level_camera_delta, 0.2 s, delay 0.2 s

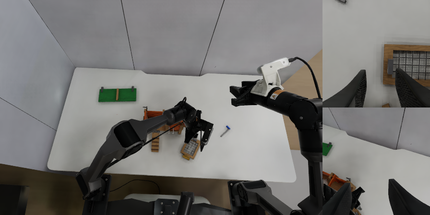R 256 539 320, -36 65 67, 91 8 41, 41. L 174 883 272, 34 94 -10, -41 5 -91, 34. Camera 968, 1 91 42, 100 -1 0

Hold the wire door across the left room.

R500500500500500500501 L504519486496506503501
